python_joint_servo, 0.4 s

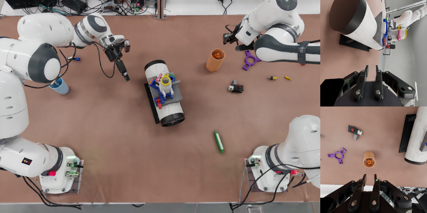R joints 97 -26 -76 -134 -38 144 -145, 542 -320 274, 33 18 -93, -23 97 10, 27. L joints -22 41 3 -92 -46 80 58, 403 187 159, -79 -47 -39, -34 -20 92, 25. Camera -87 14 1038, 35 0 -94, -1 -100 0
right.servo_j([1.692, -0.452, -1.328, -2.339, -0.657, 2.520, -2.539])
right.gripper.move(0.027)
left.servo_j([-0.386, 0.719, 0.060, -1.609, -0.803, 1.388, 1.019])
left.gripper.move(0.025)

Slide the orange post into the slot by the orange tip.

right.servo_j([2.009, -0.406, -1.652, -2.276, -0.655, 2.524, -2.653])
